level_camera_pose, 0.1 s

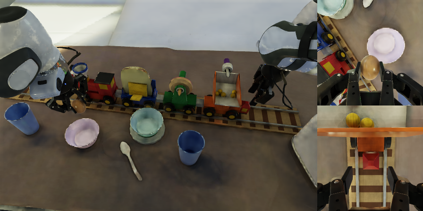R 314 592 517, -20 98 3, 18 1 98, 56. L -274 549 455, 6 99 14, -62 15 -77, 40. Camera 705, -2 77 63, 100 3 0
R578648379480598503518501598056 L431637364506599514438515423040

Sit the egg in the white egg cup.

L428626367491594532433518428000
